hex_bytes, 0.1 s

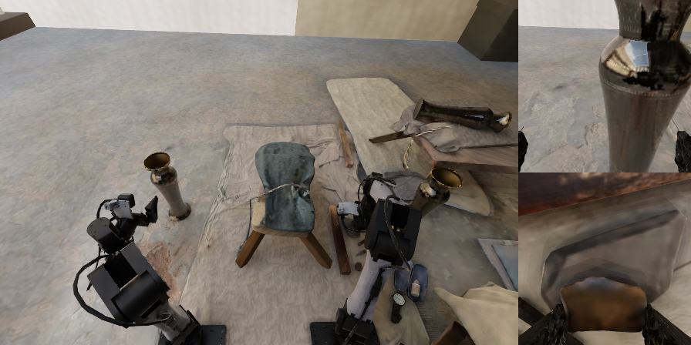R 393 830 483, 1 100 -1, 24 1 97, 48. L -407 652 485, 12 2 99, 99 -2 -12, 93. Camera 870, 0 73 68, 100 0 0

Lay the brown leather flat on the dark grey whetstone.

802805825800800800F18800800800800800800000
